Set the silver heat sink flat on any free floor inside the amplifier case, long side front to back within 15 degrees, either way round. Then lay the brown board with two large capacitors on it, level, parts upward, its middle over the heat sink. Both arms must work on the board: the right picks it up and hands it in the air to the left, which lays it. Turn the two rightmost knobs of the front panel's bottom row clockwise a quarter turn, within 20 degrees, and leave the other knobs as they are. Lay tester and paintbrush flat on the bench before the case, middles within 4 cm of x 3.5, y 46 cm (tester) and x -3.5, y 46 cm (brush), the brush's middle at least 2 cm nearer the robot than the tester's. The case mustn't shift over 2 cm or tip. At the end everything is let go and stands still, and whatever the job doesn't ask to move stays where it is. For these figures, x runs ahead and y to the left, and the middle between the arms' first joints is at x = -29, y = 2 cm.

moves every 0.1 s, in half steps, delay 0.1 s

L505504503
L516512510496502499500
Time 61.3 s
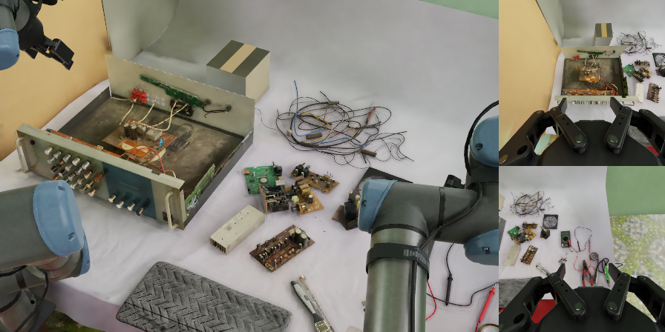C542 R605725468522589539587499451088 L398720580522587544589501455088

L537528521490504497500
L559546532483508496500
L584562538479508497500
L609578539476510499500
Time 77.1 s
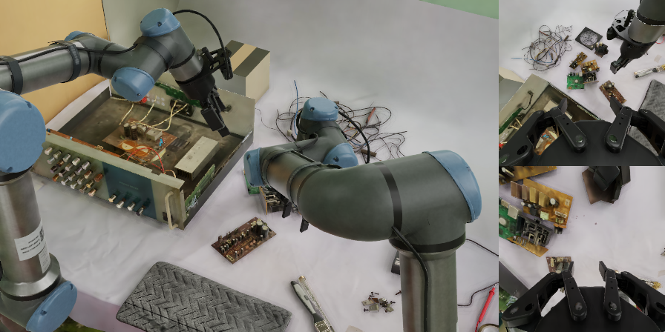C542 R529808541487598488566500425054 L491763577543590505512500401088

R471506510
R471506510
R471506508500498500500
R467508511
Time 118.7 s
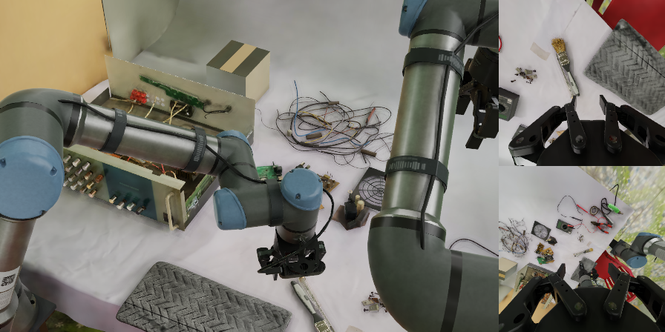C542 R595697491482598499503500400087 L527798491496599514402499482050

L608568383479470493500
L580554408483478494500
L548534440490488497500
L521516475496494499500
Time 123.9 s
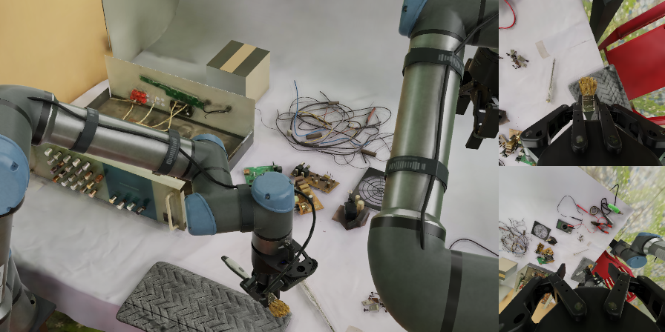C542 R595697491482598499503500400087 L510794477500600500423500436026

L399432513500468500490
L402434510500470500490
L438460507500480500490
L474482504500492500490
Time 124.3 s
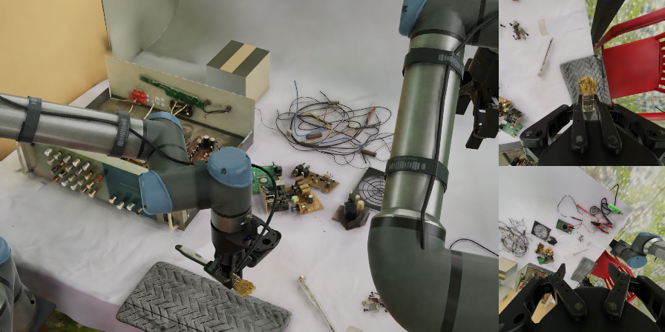C542 R595697491482598499503500400087 L493781479500600499437500423026

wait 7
L497502507
L488502530
L472504561
L455504593
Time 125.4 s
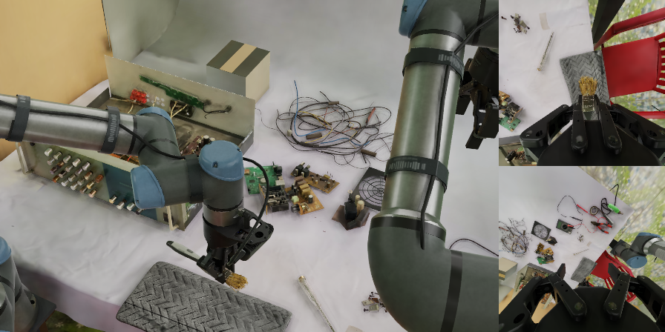C542 R595697491482598499503500400087 L490781482500600499438499421026

L436508614
L416512631
L397516638
L379522639
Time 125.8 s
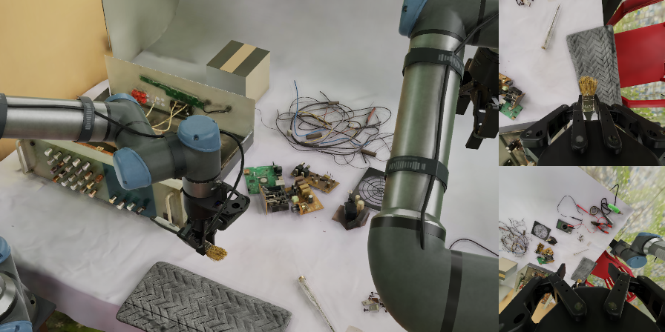C542 R595697491482598499503500400087 L477782504500600499438499421026

L363528629
L351534617
L345538599
L342544582
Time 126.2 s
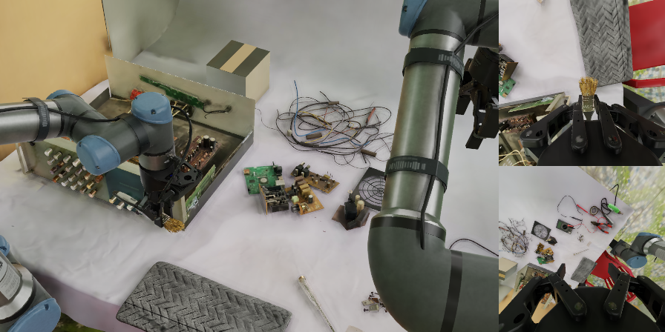C542 R595697491482598499503500400087 L452788527500600499438499421026

L345550559
L350554542
L362554524
L376556512
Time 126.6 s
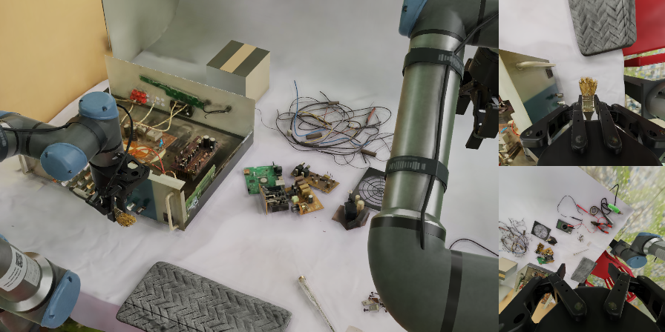C542 R595697491482598499503500400087 L427796537500600499438499421026

L395554499
L410552495
L428546490
L444540490
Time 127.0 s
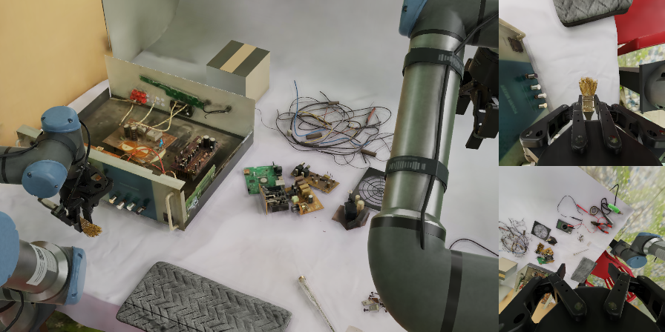C542 R595697491482598499503500400087 L405806538500600499438499421026

L460530490
L477518493
L490508497
hold
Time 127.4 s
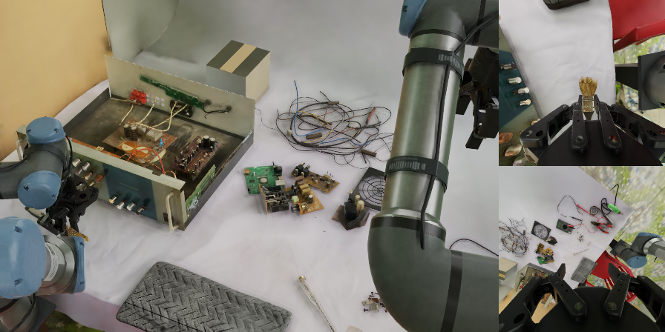C542 R595697491482598499503500400087 L398811537500600499438500421026

hold
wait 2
L502512502
L505524505
L505530505
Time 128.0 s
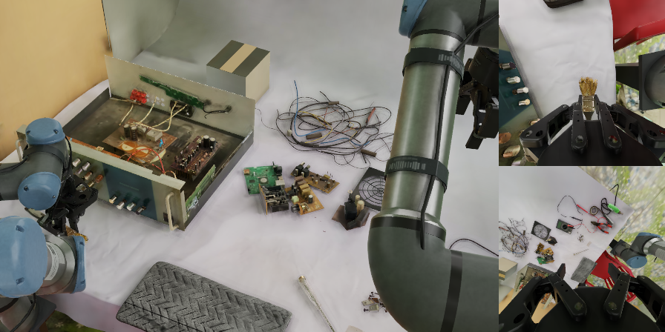C542 R595697491482598499503500400087 L398813537500600500438500421026

L503530504
L502530502
L502528500
L502520500
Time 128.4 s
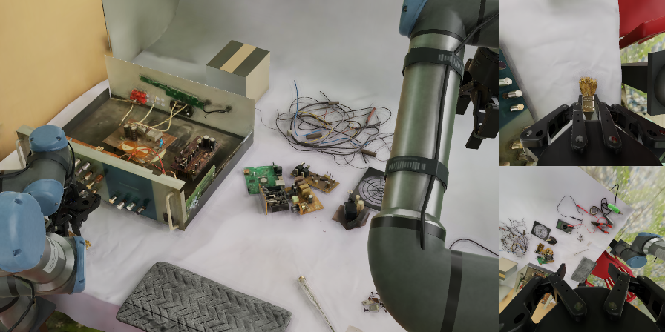C542 R595697491482598499503500400087 L398818538500600500438500421026

L500512498
L500506498
hold
L500500500500500500514
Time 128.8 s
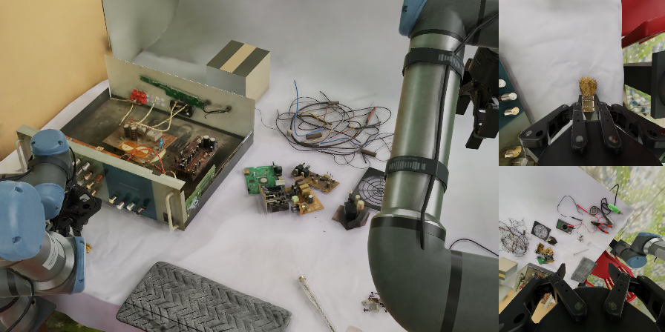C542 R595697491482598499503500400087 L398820538500600500438500421026

L500500500500500500511
L500500500500500500511
hold
L502476500
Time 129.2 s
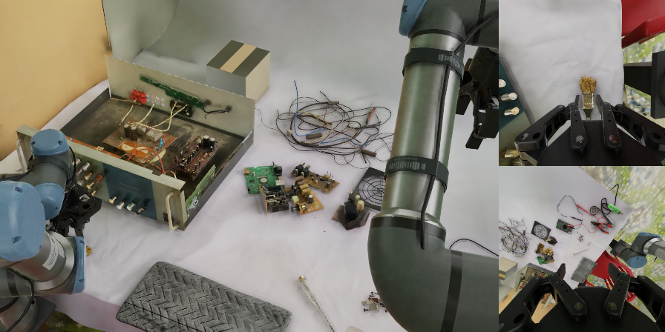C542 R595697491482598499503500400087 L398820538500600500438500421038

L502454500
L519426491500504500500
L536420481500506500500
L560420467500510500500
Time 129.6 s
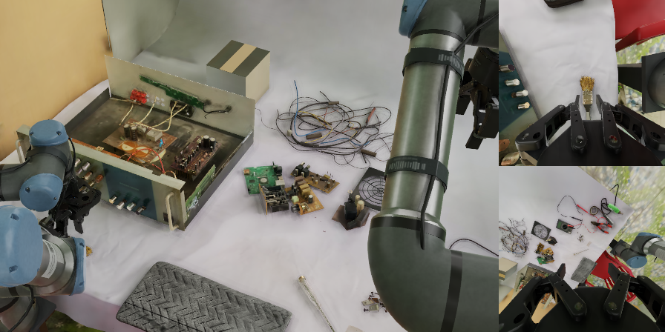C542 R595697491482598499503500400087 L400811536500600499437499422037

L571430459502512500500
L580436454502514500500
L580438454500514500500
L577440457500512500500
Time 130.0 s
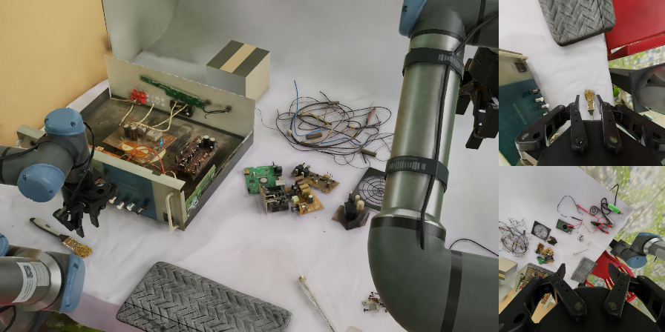C542 R595697491482598499503500400087 L413799529500600500432500427037

L573444457500512502500
L545464473500506500500
L519486489
hold
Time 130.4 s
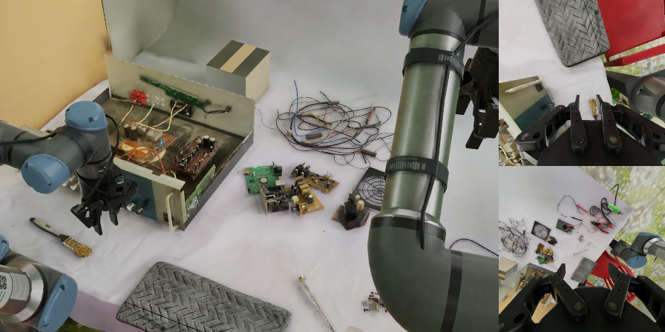C542 R595697491482598499503500400087 L424790523500600500427500431037

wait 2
L504496501
L518488510500504502500
L541474520500506500500
L567466533500508500500
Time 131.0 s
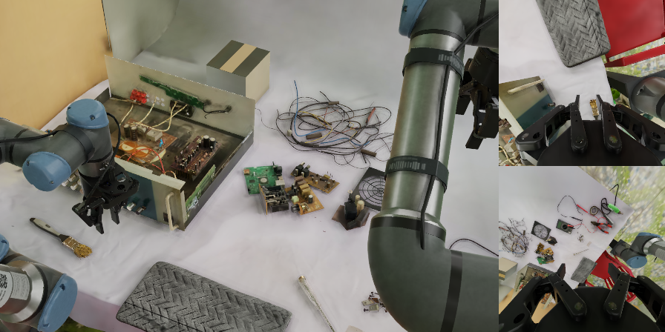C542 R595697491482598499503500400087 L426789524500600499427499432037

L594460537500510500500
L621462539500512500500
L649468535500514500500
L674482527500514500500
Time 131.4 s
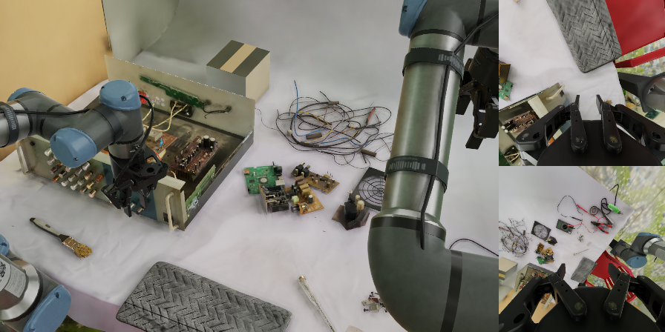C542 R595697491482598499503500400087 L444782530500600499422499437037

L696498512500516500500
L711518494502516500500
L720538470502518500500
L722556445500516500500
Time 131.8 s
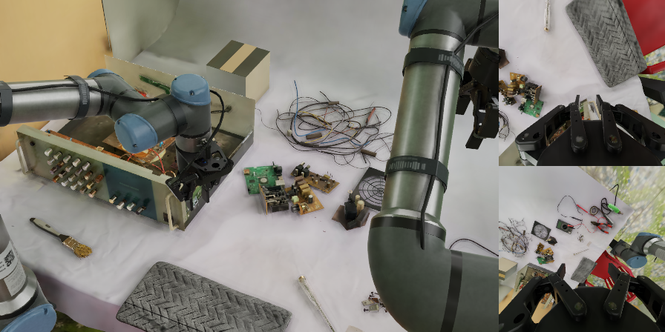C542 R595697491482598499503500400087 L480783532500600500416500445037

L713572423500516500500
L696584405500514500500
L672590392500514500500
L644588394500512500500
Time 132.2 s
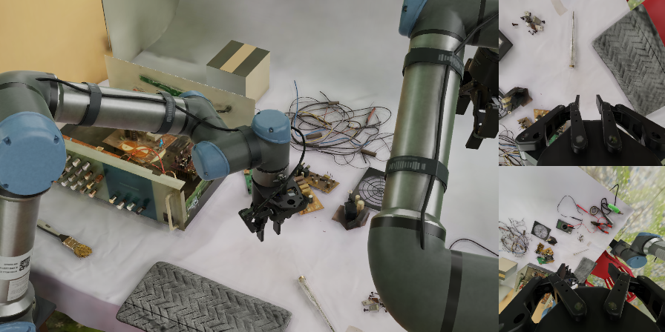C542 R595697491482598499503500400087 L518796518500600500411500454037

L615580402500510500500
L582564421500508500500
L549540448
L521518477
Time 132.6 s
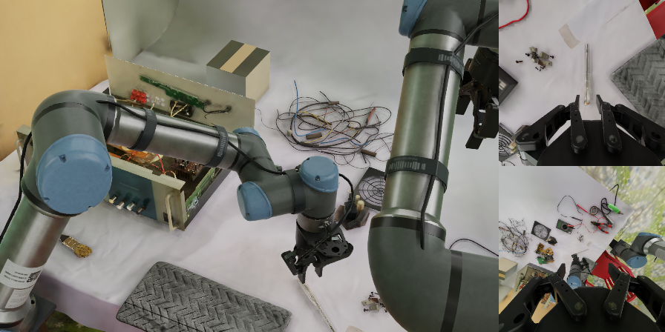C542 R595697491482598499503500400087 L536809502500600500409500459037

L507504493
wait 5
L496510501
L494520501
L492528501
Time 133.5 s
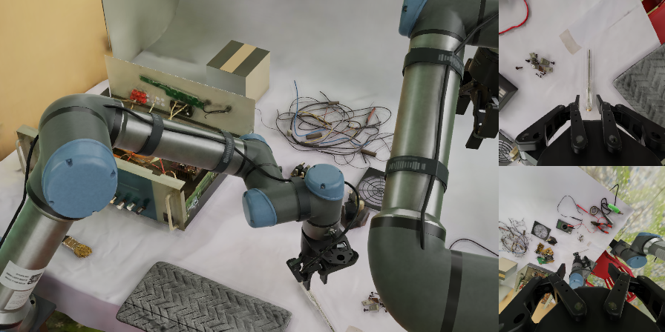C542 R595697491482598499503500400087 L539811499500600500409500460037

L492528501500502500500
L494528503
L494528503
L496530503
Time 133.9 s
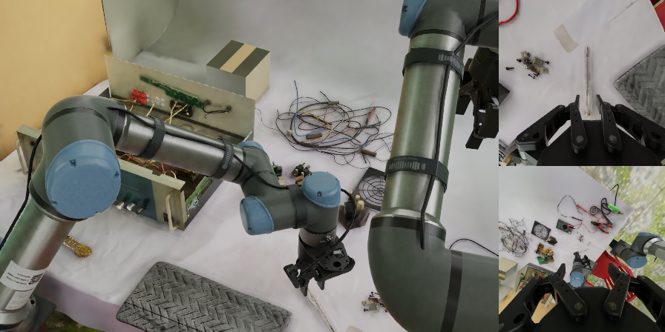C542 R595697491482598499503500400087 L538816499500600500408500460037

L496530503
L498522502
L500514502
L500506502
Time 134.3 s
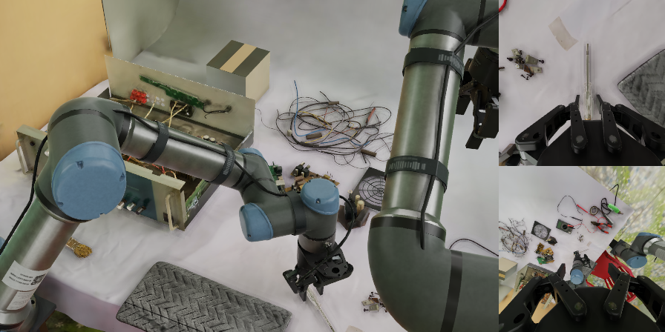C542 R595697491482598499503500400087 L537821499500600500408500460037

L500504502
L500500502500500500464
L500500502500500500464
L500500500500500500465
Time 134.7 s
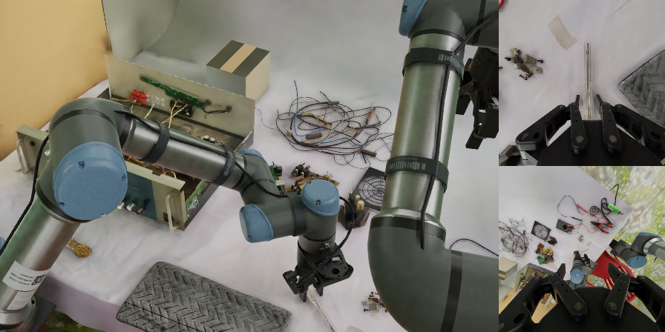C542 R595697491482598499503500400087 L537821499500600500408500460028

L498500500500500500481
L498500500500500500482
L498500500500500500482
L498500500500500500482
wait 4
L498472500
L496442503
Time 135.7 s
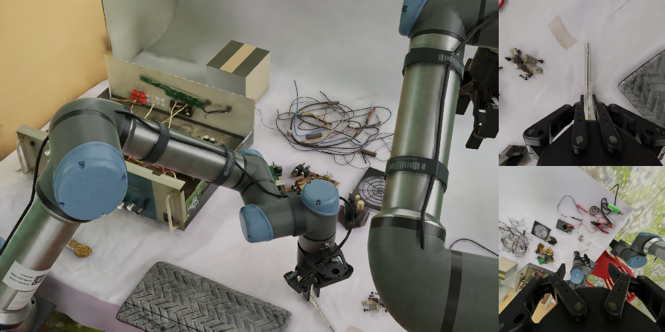C542 R595697491482598499503500400087 L537821499500600500408500460018

L467412511502496500490
L440406521502492498490
L409412527504488497490
L403418530504486497490
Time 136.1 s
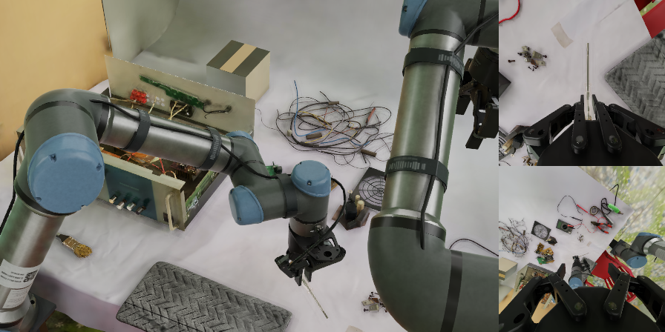C542 R595697491482598499503500400087 L530808501500600500409500458018

L395424531504484497490
L396424533503484495490
L395426531503486495490
L395424531504486497490
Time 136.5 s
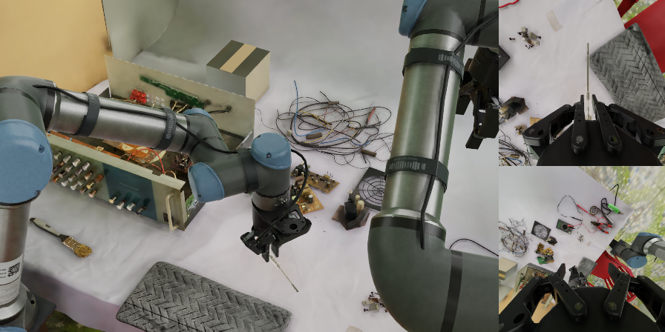C542 R595697491482598499503500400087 L512794507502600503414503449018

L395424531502486498490
L395424531504484497490
L395426529503484495490
L395426529504484497490
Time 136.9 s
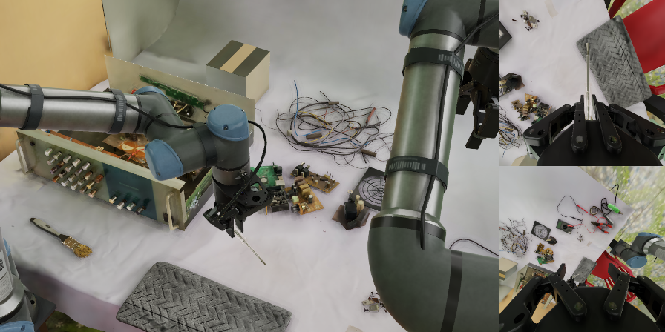C542 R595697491482598499503500400087 L493780512503600505419505442018

L395426531504486497490
L395426531504486497490
L395426531504486497490
L395428529502486498490
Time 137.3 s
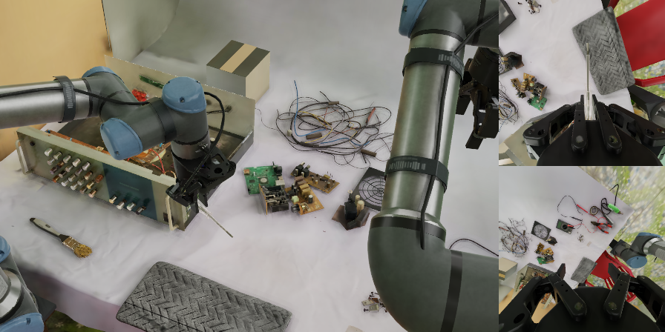C542 R595697491482598499503500400087 L477769517504600507424508436018

L395428529504486497490
L395428529503486495490
L395426529503484495490
L395428529504486497490
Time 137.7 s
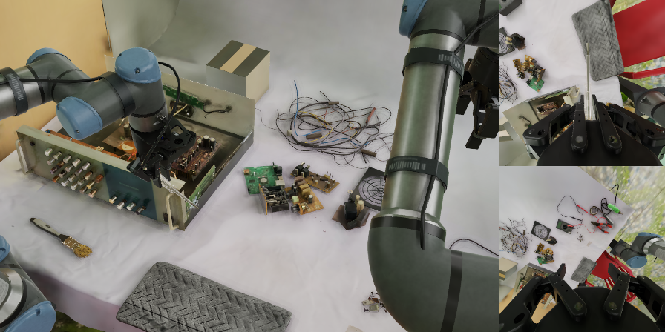C542 R595697491482598499503500400087 L455754523505599509431511428018

L401428529504486497490
L405432528504488497490
L442456519502492498490
L475482508
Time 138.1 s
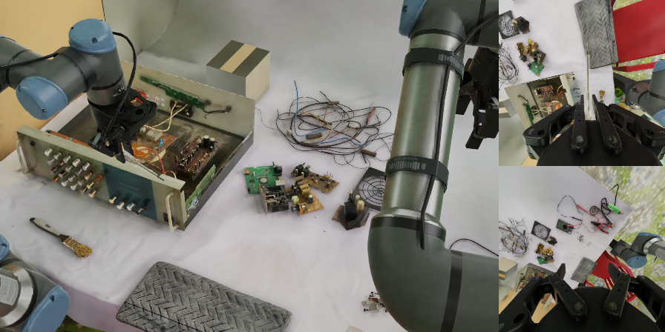C542 R595697491482598499503500400087 L439742528506599511437513423018

hold
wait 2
L497508507
L490528526
L475560552
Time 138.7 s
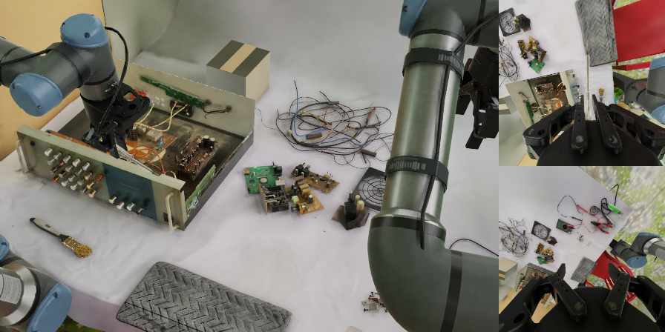C542 R595697491482598499503500400087 L436741530506599512438513423018

L459592577498498500490
L441618592
L421636596
L402650589
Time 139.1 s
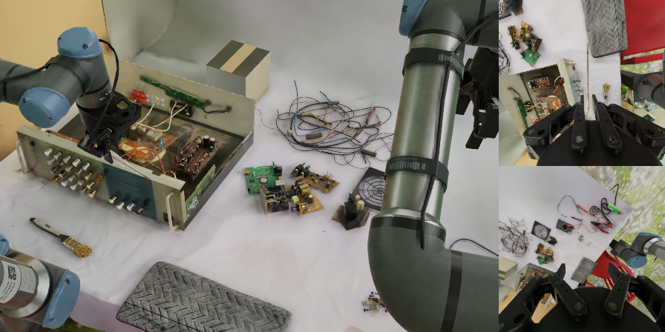C542 R595697491482598499503500400087 L430755542506599511439513422018

L386658575
L379658556
L382652533
L391638514
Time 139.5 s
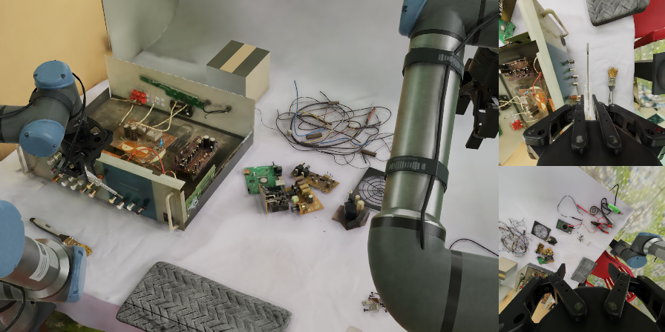C542 R595697491482598499503500400087 L410783556506599511439513422018

L407620497
L424598489
L445574486
L468546488502500500490
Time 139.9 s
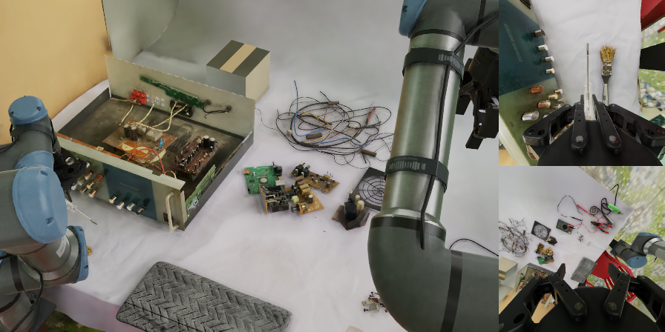C542 R595697491482598499503500400087 L392806557506599511439513422018

L487520494
L496504499
hold
hold
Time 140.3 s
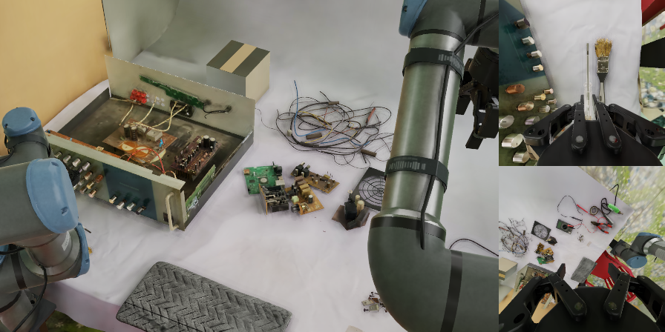C542 R595697491482598499503500400087 L388812556506599512439513422018

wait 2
L503506506
L508512513
L511518517
L510520515
L508522513
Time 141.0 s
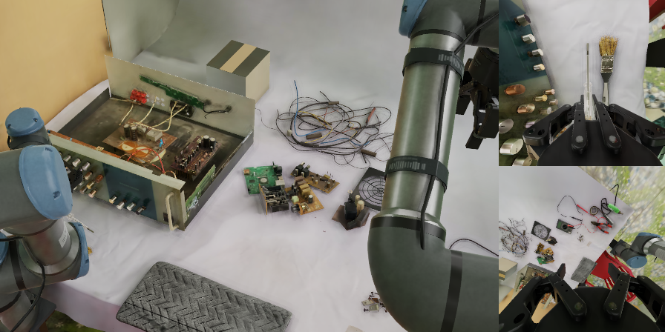C542 R595697491482598499503500400087 L389814558506599512439514422018

L508524511
L505526507
L503526504
L500522500
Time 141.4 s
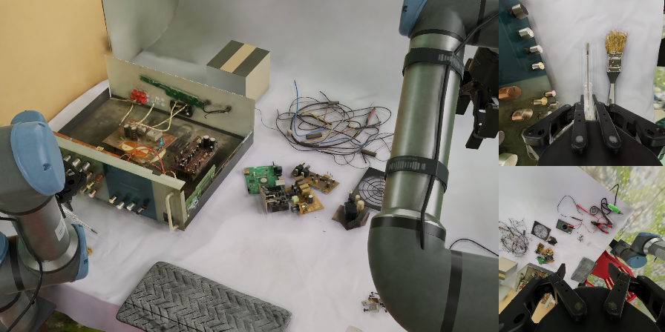C542 R595697491482598499503500400087 L390818560506599513439514422018

L500516498
L500508498
L500504498
L500500498500500500514
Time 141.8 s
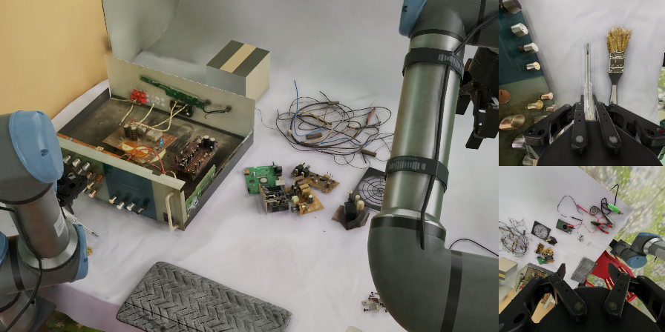C542 R595697491482598499503500400087 L391820560506599512439514422018

L500500498498500500511
L500500498498500500511
hold
L497472494
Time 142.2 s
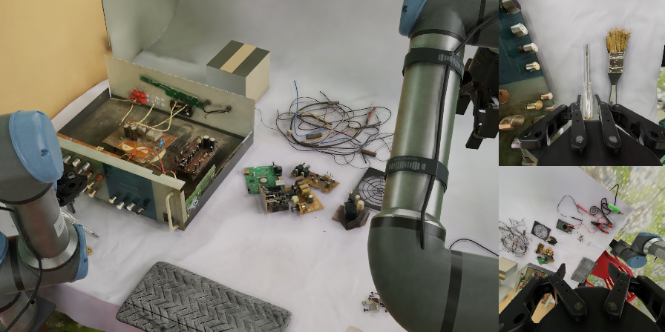C542 R595697491482598499503500400087 L390820560506599512439513422030

L494446489
L486404486
L484388484498496500500
L478372489496492503500
